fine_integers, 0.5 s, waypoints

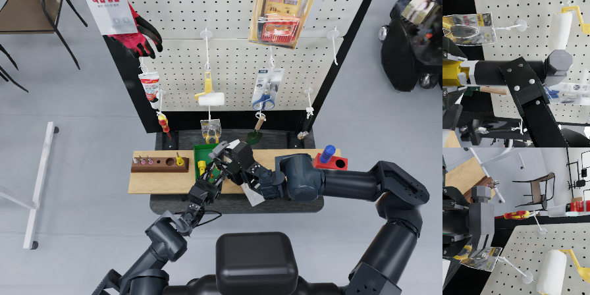R 435 64 412, 64 63 -43, 70 -71 -1, 30. L 435 70 329, 89 -46 -1, -46 -89 -1, 30. Camera 15 48 1322, 44 1 -90, -1 -100 -2
43462,6393,41248,-21880,-8815,-13653,3002,43471,6984,32906,19635,-4931,19547,3002

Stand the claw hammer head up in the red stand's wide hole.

43313,6328,40626,-21960,-8774,-13497,0,43209,6922,32733,19673,-4904,19489,5018
